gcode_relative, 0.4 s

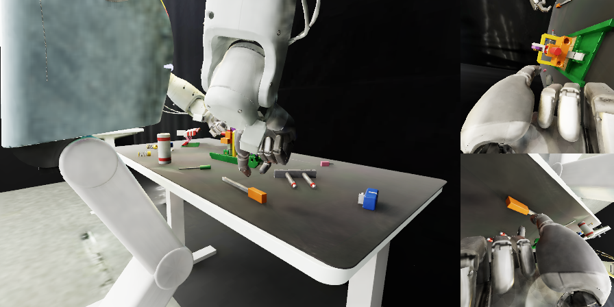R 227 -334 63, 8 31 -95, -98 21 -1, 26, tips -37 -78 201, -32 -108 200, -18 -75 101, 2 -78 93, 20 -85 82. L 509 83 110, -40 -91 -10, 50 -13 -86, 20, tips -44 86 194, -44 113 194, -21 77 100, 0 79 94, 18 86 83. Camera -139 -683 200, 63 75 -19, 77 -64 0

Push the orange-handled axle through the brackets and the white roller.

T1 G91 G1 X-0.1 Y0.9 Z-7.0 A-0.3 B0.2 C0.1 S27.6
T2 G91 G1 X0.0 Y0.0 Z0.0 A0.0 B0.0 C0.0 S21.7
